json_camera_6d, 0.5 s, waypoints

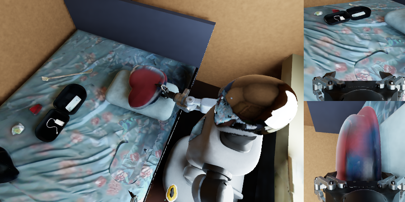R 35 -95 1307, -75 -38 54, 26 58 77, 103. L -167 502 896, -47 -21 86, 79 -54 30, 103. Camera 1266, 0 -49 -87
{"right": {"position": [0.035, -0.095, 1.307], "rotation": [0.606, -0.719, 0.339, 0.263, 0.584, 0.768], "gripper": 0.103}, "left": {"position": [-0.167, 0.502, 0.896], "rotation": [-0.396, -0.815, -0.423, 0.787, -0.538, 0.301], "gripper": 0.103}}

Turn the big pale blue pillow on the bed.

{"right": {"position": [0.025, -0.105, 1.308], "rotation": [0.608, -0.719, 0.337, 0.265, 0.584, 0.768], "gripper": 0.103}, "left": {"position": [-0.166, 0.502, 0.897], "rotation": [-0.396, -0.814, -0.425, 0.785, -0.540, 0.304], "gripper": 0.103}}
